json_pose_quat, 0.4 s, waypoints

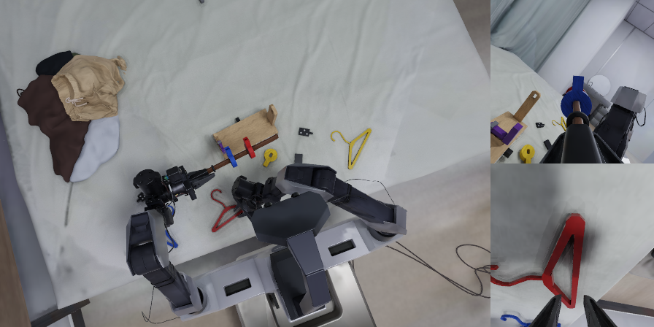R 185 106 53, -15 56 -82, -96 -27 -1, 22. L 324 143 299, 8 -99 -8, -76 -11 64, 20. Camera 173 82 1302, 14 -5 -99, -34 -94 0
{"right": {"position": [0.185, 0.106, 0.053], "rotation": [0.187, -0.762, 0.573, 0.237], "gripper": 0.022}, "left": {"position": [0.324, 0.143, 0.299], "rotation": [0.603, 0.676, -0.286, 0.312], "gripper": 0.020}}

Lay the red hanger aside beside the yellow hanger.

{"right": {"position": [0.175, 0.130, 0.011], "rotation": [0.185, -0.761, 0.574, 0.239]}, "left": {"position": [0.323, 0.143, 0.299], "gripper": 0.000}}
